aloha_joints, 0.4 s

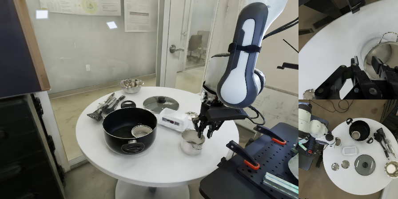R joints 12 23 -3 -162 -4 184 39, 328 56 72, -1 0 -100, 45 89 0, 35. Camera 33 553 502, 74 -51 -45, -55 -83 3
[0.209, 0.394, -0.053, -2.832, -0.064, 3.219, 0.683, 0.40]

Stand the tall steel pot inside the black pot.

[0.210, 0.443, -0.053, -2.800, -0.061, 3.241, 0.686, 0.40]
